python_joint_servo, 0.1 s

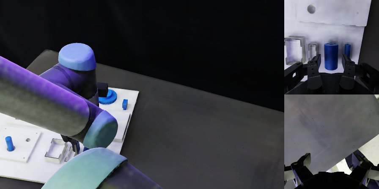R joints -204 -117 116 -89 -90 18, 328 -248 311, -1 1 -100, -67 -75 0, 85. L joints -200 -89 141 -141 -90 -33, 374 251 48, 0 0 -100, 22 -98 0, 45. Camera -317 -148 911, 71 26 -66, 34 -94 0
right.servo_j([-3.555, -2.035, 2.023, -1.545, -1.568, 0.312])
right.gripper.move(0.085)
left.servo_j([-3.499, -1.560, 2.455, -2.462, -1.572, -0.585])
left.gripper.move(0.045)

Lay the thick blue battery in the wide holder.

left.servo_j([-3.499, -1.534, 2.463, -2.495, -1.571, -0.585])
